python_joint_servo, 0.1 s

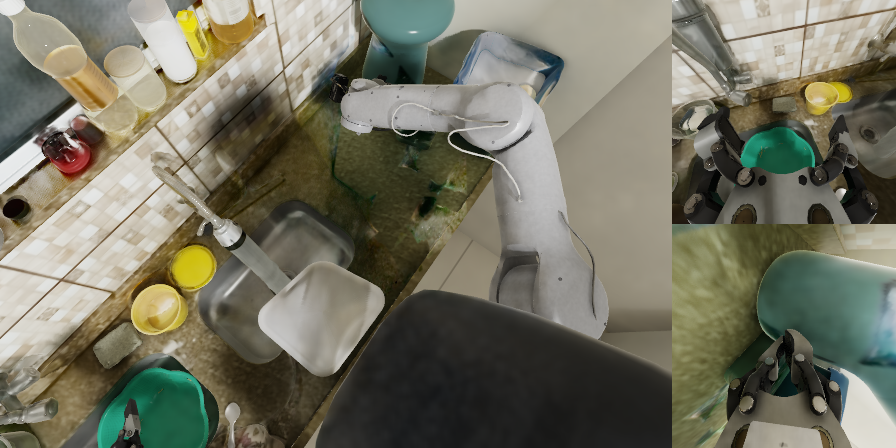R joints 30 -46 -61 -67 -15 19 59, 525 -622 97, 22 -76 -62, 17 -59 79, 0. L joints 83 -83 -124 -128 51 -33 -62, 455 351 217, 94 -24 -26, -26 -97 -5, 121. Camera 209 -5 869, 21 -26 -94, -79 -61 0
right.servo_j([0.528, -0.798, -1.073, -1.165, -0.258, 0.338, 1.038])
right.gripper.move(0.000)
left.servo_j([1.447, -1.455, -2.163, -2.231, 0.896, -0.584, -1.087])
left.gripper.move(0.121)

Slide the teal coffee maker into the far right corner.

right.servo_j([0.530, -0.797, -1.073, -1.166, -0.258, 0.337, 1.038])
left.servo_j([1.453, -1.453, -2.167, -2.229, 0.890, -0.590, -1.087])
